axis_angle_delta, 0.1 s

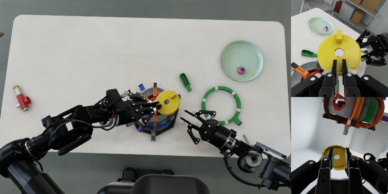R 323 -104 224, 50 86 -10, -85 47 -24, 26. L 342 2 283, 30 -83 -46, -82 -48 32, 11. Camera 140 29 1358, 21 1 -98, 5 -100 0

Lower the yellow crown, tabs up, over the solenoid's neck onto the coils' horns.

right position: -1.2 -0.7 -2.5; rotation: -0.06 0.98 -0.17 9.1; gripper: 2.8
left position: 0.3 0.7 -0.2; rotation: 0.96 -0.27 -0.11 8.9; gripper: 0.0
